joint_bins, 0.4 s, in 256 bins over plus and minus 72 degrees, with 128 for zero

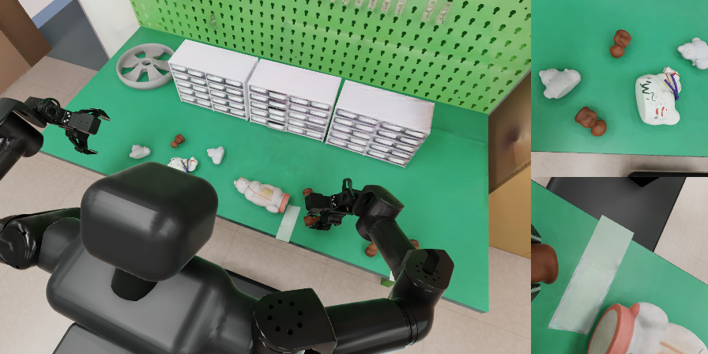R joints -61 -54 94 -81 -14 -12 57, 413 -210 49, -15 46 -87, 90 43 7, 33. L joints 54 64 54 -109 -3 0 -72, 349 514 229, 35 -20 -91, -94 -9 -34, 107. Camera -16 -218 1040, 46 20 -87, 39 -92 0

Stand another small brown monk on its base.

120 113 136 85 177 171 122 0 128 128 128 128 128 128 128 255
